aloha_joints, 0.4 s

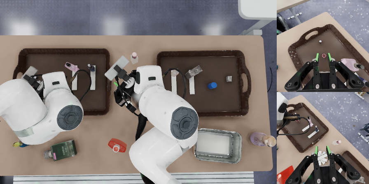R joints 28 15 11 -113 7 162 -18, 574 54 168, 41 47 -78, 76 -64 2, 38. L joints 40 13 -58 -129 66 127 -119, 573 348 66, 35 53 -77, 83 -56 0, 38. Camera 465 13 854, 10 -3 -99, 0 -100 3
[0.691, 0.228, -1.020, -2.244, 1.150, 2.223, -2.081, 0.43, 0.489, 0.259, 0.196, -1.969, 0.125, 2.833, -0.312, 0.43]

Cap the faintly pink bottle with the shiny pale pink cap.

[0.638, 0.289, -0.984, -2.192, 1.173, 2.142, -2.144, 0.43, 0.508, 0.330, 0.201, -1.851, 0.113, 2.789, -0.303, 0.43]
